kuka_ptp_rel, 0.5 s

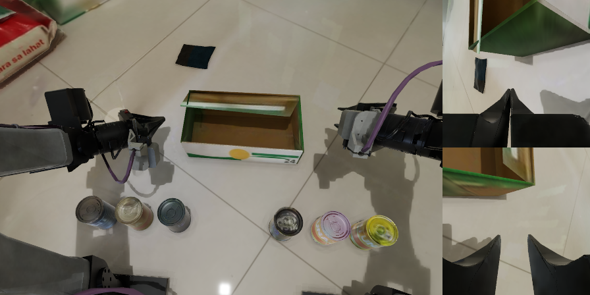R joints -14 85 45 -18 -56 -103, 355 -195 120, 49 73 -47, 73 -6 68, 30. L joints 16 96 35 8 64 111, 358 189 71, 49 -79 -35, -59 -1 -81, 0. Camera 50 4 577, 44 7 -90, 8 -100 -4

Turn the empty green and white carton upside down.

R: PTP_REL {A1 0.82, A2 7.66, A3 -11.63, A4 27.82, A5 -1.52, A6 2.66}
R: GRIP(29.6)
L: PTP_REL {A1 -0.01, A2 0.04, A3 -0.05, A4 0.12, A5 -0.01, A6 -0.03}
